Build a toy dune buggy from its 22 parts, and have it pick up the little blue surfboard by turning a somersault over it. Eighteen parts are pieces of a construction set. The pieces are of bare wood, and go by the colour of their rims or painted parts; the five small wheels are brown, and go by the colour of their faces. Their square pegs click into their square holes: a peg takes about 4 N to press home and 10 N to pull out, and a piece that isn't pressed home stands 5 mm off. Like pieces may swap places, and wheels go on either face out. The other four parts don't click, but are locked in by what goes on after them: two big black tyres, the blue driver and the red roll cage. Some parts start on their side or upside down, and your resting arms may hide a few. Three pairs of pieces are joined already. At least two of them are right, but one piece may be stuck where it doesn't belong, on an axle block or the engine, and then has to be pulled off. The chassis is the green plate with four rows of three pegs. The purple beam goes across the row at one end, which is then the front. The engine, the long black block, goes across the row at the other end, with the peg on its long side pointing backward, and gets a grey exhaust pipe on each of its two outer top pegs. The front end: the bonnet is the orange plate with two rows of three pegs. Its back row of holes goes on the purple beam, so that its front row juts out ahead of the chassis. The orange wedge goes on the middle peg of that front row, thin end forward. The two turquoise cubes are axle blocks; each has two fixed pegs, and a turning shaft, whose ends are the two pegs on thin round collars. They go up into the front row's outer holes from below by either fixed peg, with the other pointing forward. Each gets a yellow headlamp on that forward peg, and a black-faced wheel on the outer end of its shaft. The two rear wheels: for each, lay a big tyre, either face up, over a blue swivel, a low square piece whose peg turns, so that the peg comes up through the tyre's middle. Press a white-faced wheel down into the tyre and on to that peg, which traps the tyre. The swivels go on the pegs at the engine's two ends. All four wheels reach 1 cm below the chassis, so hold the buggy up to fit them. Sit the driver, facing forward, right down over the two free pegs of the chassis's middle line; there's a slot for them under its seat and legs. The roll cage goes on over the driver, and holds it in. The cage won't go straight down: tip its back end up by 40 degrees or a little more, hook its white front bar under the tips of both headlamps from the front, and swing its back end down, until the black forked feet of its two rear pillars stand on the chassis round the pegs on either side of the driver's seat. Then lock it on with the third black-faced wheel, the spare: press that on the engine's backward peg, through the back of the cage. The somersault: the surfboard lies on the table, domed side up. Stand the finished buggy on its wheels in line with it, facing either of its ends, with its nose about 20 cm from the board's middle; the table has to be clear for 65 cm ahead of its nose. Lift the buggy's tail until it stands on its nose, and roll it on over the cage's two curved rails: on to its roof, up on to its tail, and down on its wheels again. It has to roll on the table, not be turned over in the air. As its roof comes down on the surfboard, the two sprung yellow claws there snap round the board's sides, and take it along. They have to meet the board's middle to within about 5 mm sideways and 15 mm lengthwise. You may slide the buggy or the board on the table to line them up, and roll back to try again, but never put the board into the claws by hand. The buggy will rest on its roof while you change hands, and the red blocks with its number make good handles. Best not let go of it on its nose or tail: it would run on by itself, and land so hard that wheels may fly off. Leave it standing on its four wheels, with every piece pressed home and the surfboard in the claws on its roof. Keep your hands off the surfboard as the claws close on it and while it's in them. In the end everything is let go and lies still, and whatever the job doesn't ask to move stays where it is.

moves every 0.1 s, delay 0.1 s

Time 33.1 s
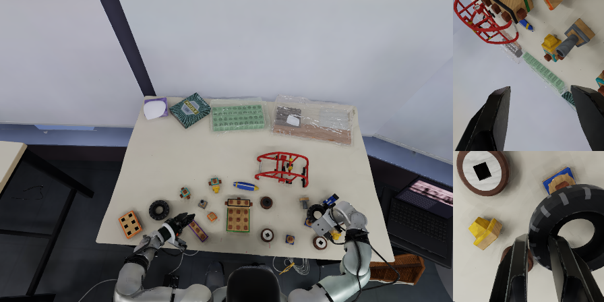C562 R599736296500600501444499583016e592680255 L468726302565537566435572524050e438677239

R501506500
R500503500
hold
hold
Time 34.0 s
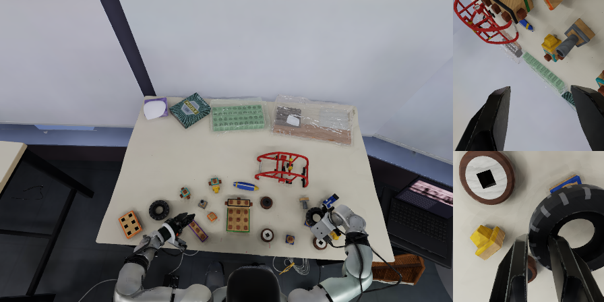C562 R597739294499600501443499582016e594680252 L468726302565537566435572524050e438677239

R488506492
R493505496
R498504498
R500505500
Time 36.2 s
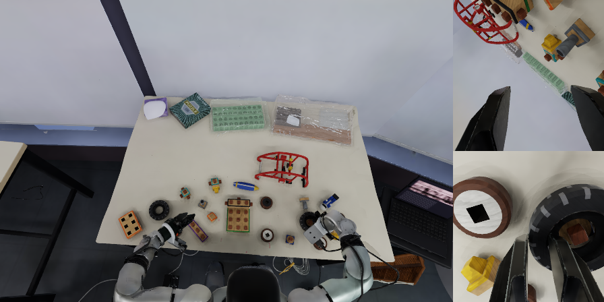C562 R594747292498600500443499582016e594682252 L468726302565537566435572524050e438677239

R500504500
hold
hold
hold
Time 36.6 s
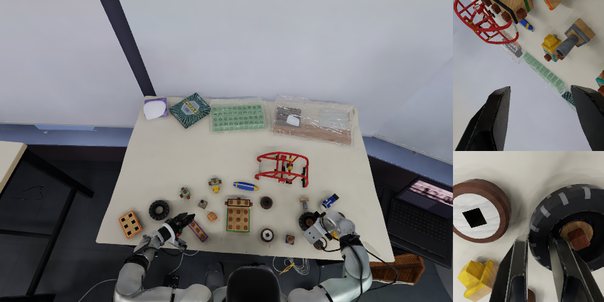C562 R594748292498600500443499582016e594682252 L468726302565537566435572524050e438677239

R501500500500500500514
R501500500500500499512
R501500499500500499508
hold
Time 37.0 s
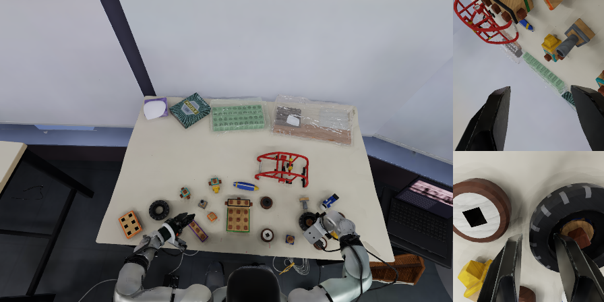C562 R594748292499600501443499582026e594682252 L468726302565537566435572524050e438677239

hold
hold
R500486500
R500472500
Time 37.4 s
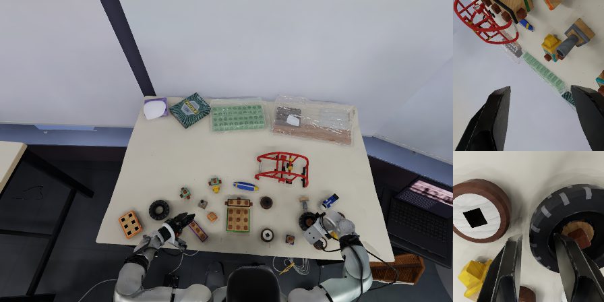C562 R594747292499600500443499582026e594682251 L468726302565537566435572524050e438677239

R502464489500497501500
R501464477500494503500
R503476469500493502500
R499487471500493503500
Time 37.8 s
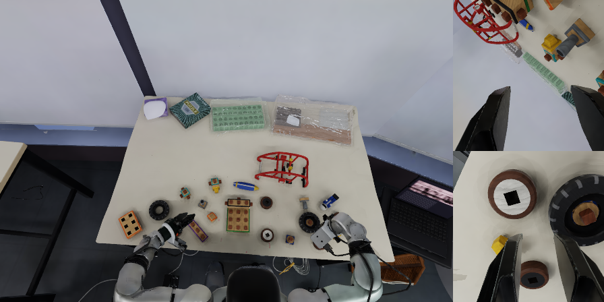C562 R598736286501600500441501581026e596676245 L468726302565537566435572524050e438677239

R497501481500494502500
R497510489500496501500
R498510496
R500505498
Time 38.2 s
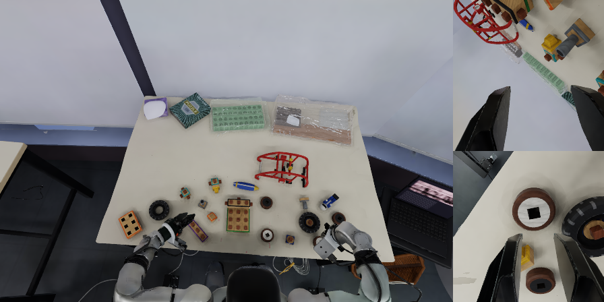C562 R597737279499600499436500577026e597672239 L468726302565537566435572524050e438677239

hold
hold
hold
R500501499500500501539
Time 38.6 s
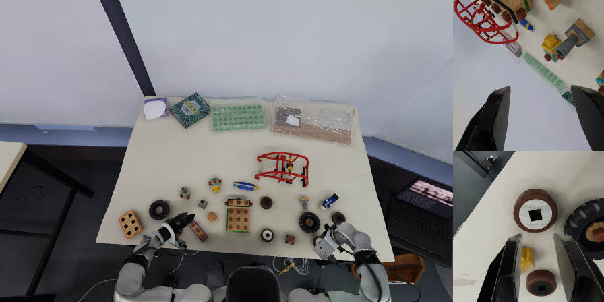C562 R597737279499600500436499577026e597673239 L468726302565537566435572524050e438677239

R500500499500500501539
R500500500500500500525
R501500500500500500506
hold
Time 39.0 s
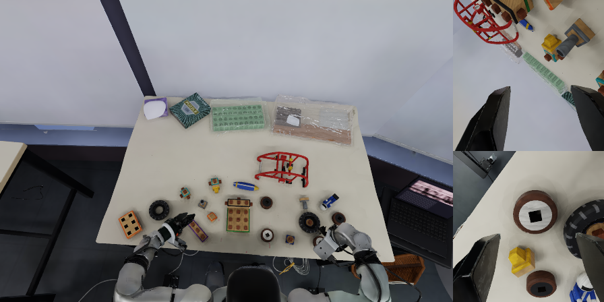C562 R597737279498600500436499577064e597673239 L468726302565537566435572524050e438677239

hold
hold
R499508500
R499517500
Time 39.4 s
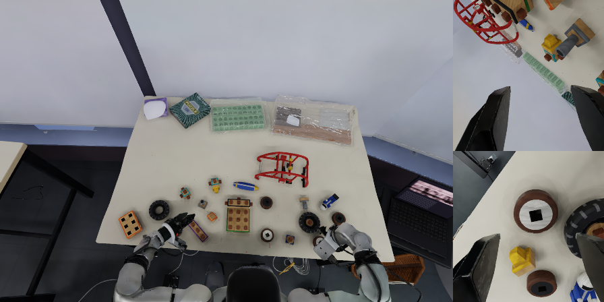C562 R597737279498600500436499577064e597673240 L468726302565537566435572524050e438677239

R500515500
R500514500
R501513500
R500515500
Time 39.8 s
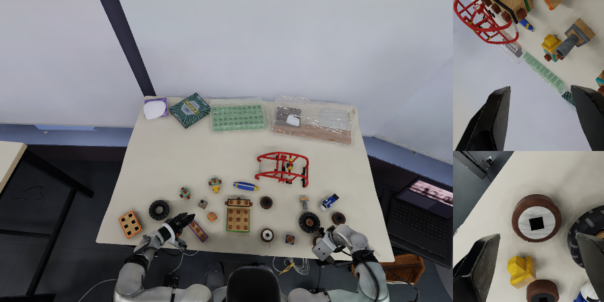C562 R597742279498600500436499577064e597674241 L468726302565537566435572524050e438677239

R500509501
R500508501
R500508500
R500510500
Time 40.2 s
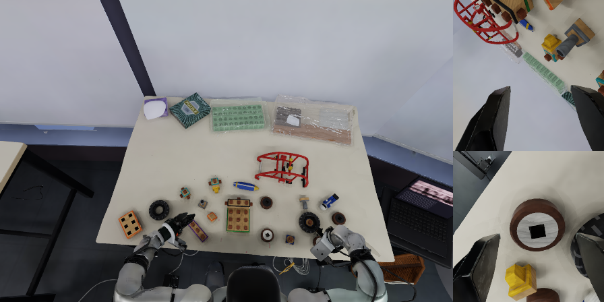C562 R597746279498600500436499577064e597676242 L468726302565537566435572524050e438677239

R500509500
R500509500
R500507500
R500505500
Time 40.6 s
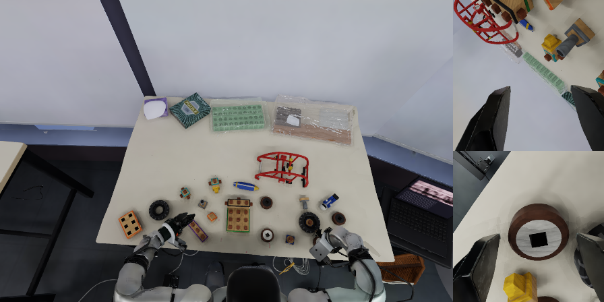C562 R597748279498600500436499577064e597677242 L468726302565537566435572524050e438677239

R500502500
hold
hold
hold
R500501500500499500473
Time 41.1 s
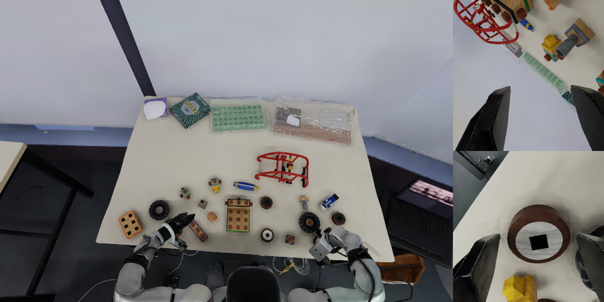C562 R597749279498600500436499577064e597678243 L468726302565537566435572524050e438677239

R500501500500499500473
R500500500500500500485
R500500499500500500488
R500500500500500500488
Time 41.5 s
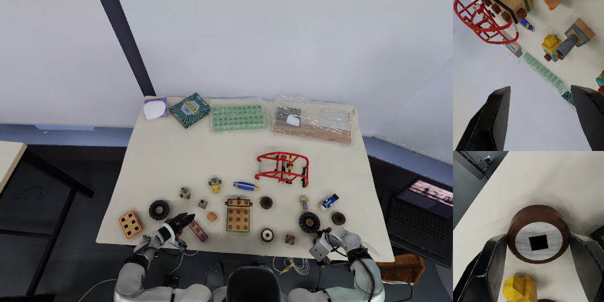C562 R597749279498600500436499577051e597677242 L468726302565537566435572524050e438677239

R499500500500500500488
R500486500500502500490
R500471500500504500490
R498469502500516501490
R496475504500526502490
R497484508500533503490
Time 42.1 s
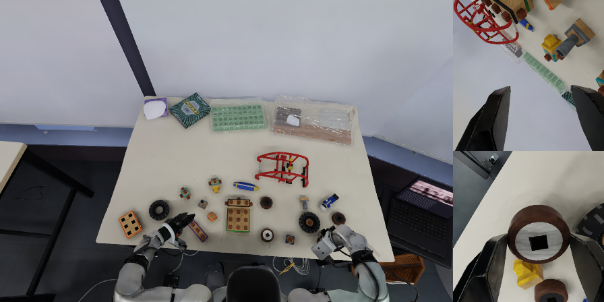C562 R597741279500600499448501585051e597674240 L468726302565537566435572524050e438677239

R499486512501535502490
R501490516501536502490
R501492518500536502490
R501494520500536502490
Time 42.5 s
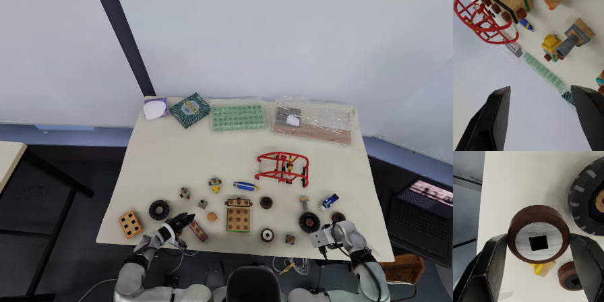C562 R598738282499600499481501598051e597673241 L468726302565537566435572524050e438677239

R503493521501537501490
R503494520501537500490
R503494519501537500490
R501496516501532501490
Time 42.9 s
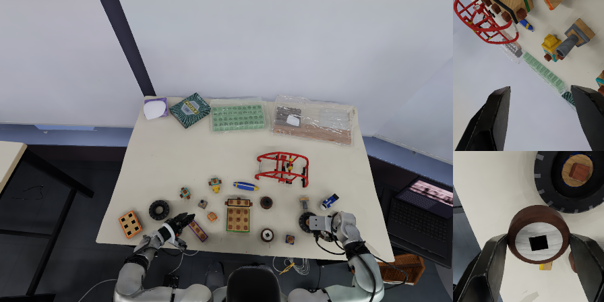C562 R599737288499600499523502597051e596676246 L468726302565537566435572524050e438677239

R500497513501527501490
R496499511501518501490
R493500511501512501490
R495503509502506501490
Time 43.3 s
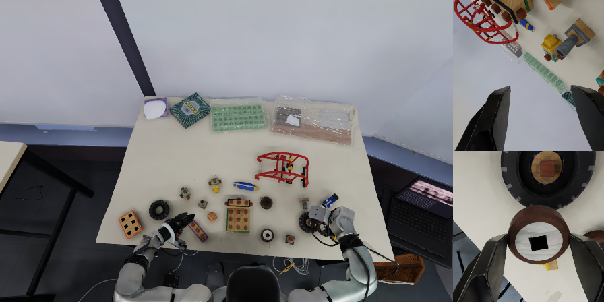C562 R598738292498600498551503586051e594678251 L468726302565537566435572524050e438677239

R497505507502503500490
R499502505
R498500504
R499498503
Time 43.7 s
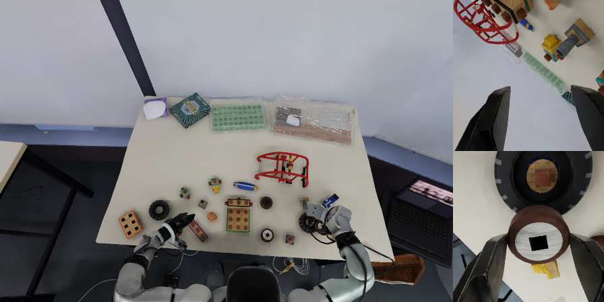C562 R598740293499600498553502585051e594679252 L468726302565537566435572524050e438677239

R499498503
R499498503
R499498503
R499498503
R499498502
R499498502
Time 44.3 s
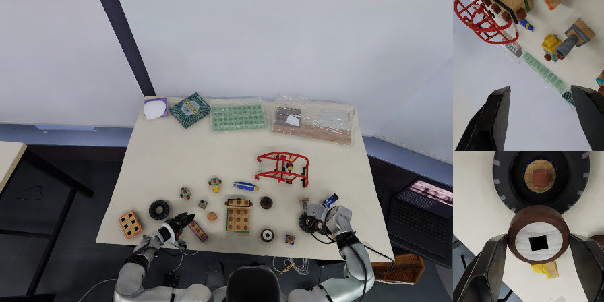C562 R598740293499600499553502585051e594679252 L468726302565537566435572524050e438677239

hold
hold
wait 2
R492501505501502500490
R485501509501503500490
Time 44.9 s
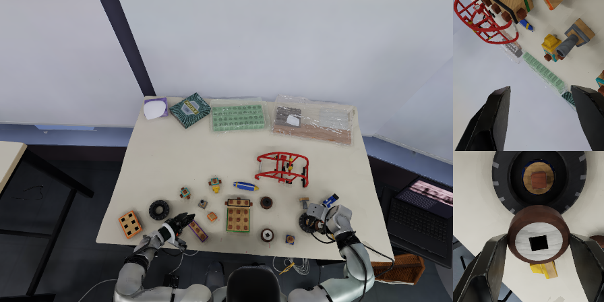C562 R597739294499600500554501584051e593679253 L468726302565537566435572524050e438677239

R482501511501504500490
R485501509500504500490
R489501507500504500490
R492500505501503499490
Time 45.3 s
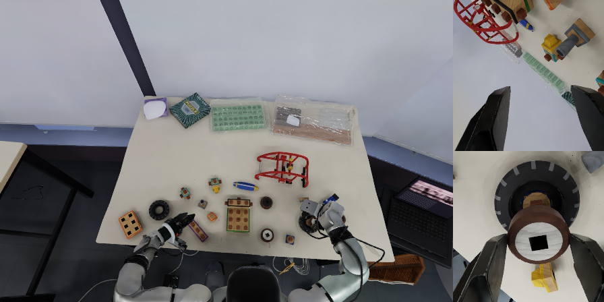C562 R591740298498600500557501582051e591680256 L468726302565537566435572524050e438677239

R493500504501503499490
R493500504
R494503503
R498506502
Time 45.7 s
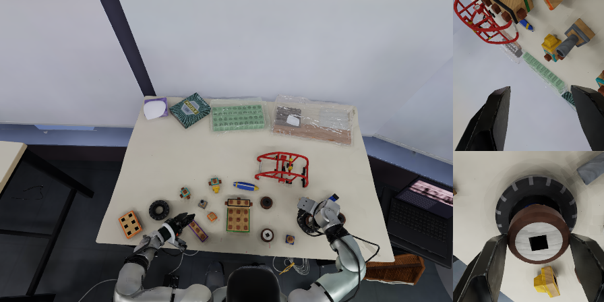C562 R589740299499600501559500581051e590681258 L468726302565537566435572524050e438677239

R500506501
R500504500
hold
hold
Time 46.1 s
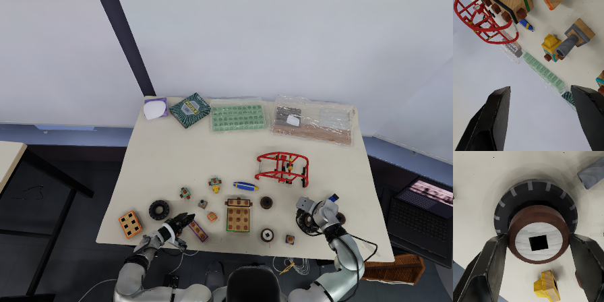C562 R589741300499600501559499581051e590682258 L468726302565537566435572524050e438677239

hold
R500502499
R499503498
R499504499
R499503499
R500502500
R500502500
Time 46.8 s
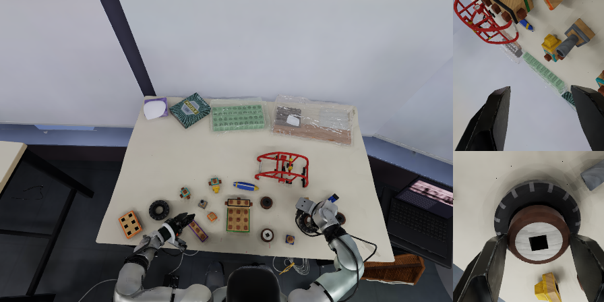C562 R589743299499600501559499581051e590682258 L468726302565537566435572524050e438677239

R500502500500504500490
R500503500500509500490
R500503499500499500490
R500502499500488500490
